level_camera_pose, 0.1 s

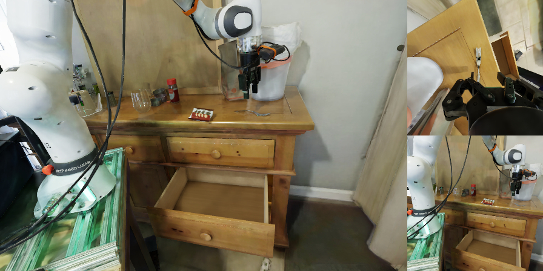R 164 261 793, 2 100 0, -63 1 -78, 70. Camera 354, -5 47 88, 99 11 0
R541565448502600500437501422070

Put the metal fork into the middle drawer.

R544571451500600499441499420070
